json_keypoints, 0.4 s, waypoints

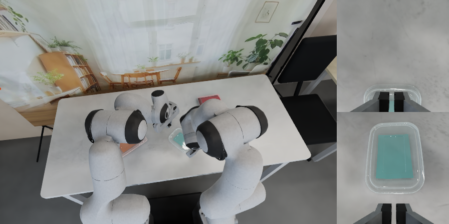R 346 -170 67, 19 21 -96, 67 -74 -3, 5. L 501 -23 69, -17 -18 -97, 69 -73 1, 5. Camera -131 20 1182, 55 -4 -83, -10 -99 -2
{"right": {"points": [323.4, -195.7, 181.8, 338.0, -160.9, 67.2, 354.8, -179.2, 66.5]}, "left": {"points": [521.7, -2.0, 185.8, 510.1, -32.3, 69.6, 492.6, -13.9, 69.3]}}

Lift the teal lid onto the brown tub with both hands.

{"right": {"points": [317.8, -197.5, 183.0, 331.8, -166.7, 67.1, 350.1, -186.4, 67.2]}, "left": {"points": [530.5, -4.1, 181.4, 516.7, -34.7, 65.4, 498.6, -15.2, 65.5]}}
